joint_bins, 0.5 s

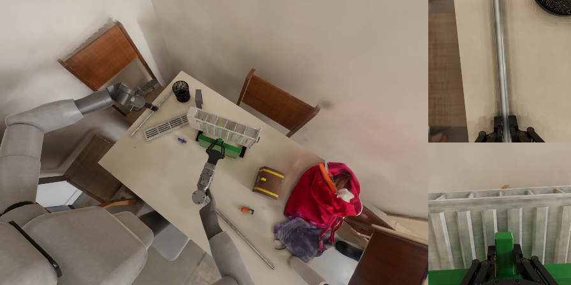R joints 39 36 -87 -93 42 -26 -52, 530 -65 152, 96 26 10, 26 -96 0, 20. L joints -63 57 80 -75 -108 51 28, 517 378 11, 32 0 -95, -1 -100 0, 9. Camera 353 -161 871, 22 16 -96, 58 -81 0

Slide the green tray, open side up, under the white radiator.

144 145 136 86 182 189 129 63 128 128 128 128 128 128 128 0
